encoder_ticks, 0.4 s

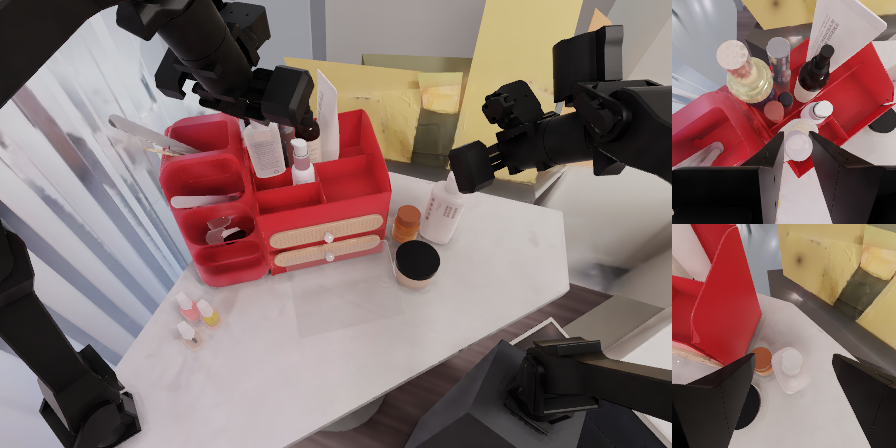R joints -47 64 60 -44 -17 -17, 307 -246 218, 63 32 -71, 44 -90 -1, 65. L joints 20 103 125 -86 -7 -13, 312 80 302, 41 -18 -89, -41 -91 0, 17. Camera -101 -10 571, 63 -3 -78, -5 -100 0
1519,2779,2736,1548,1857,1856,65,2274,3217,3468,1069,1972,1895,17

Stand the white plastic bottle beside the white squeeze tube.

1515,2781,2713,1569,1857,1851,55,2276,3218,3460,1070,1975,1898,2
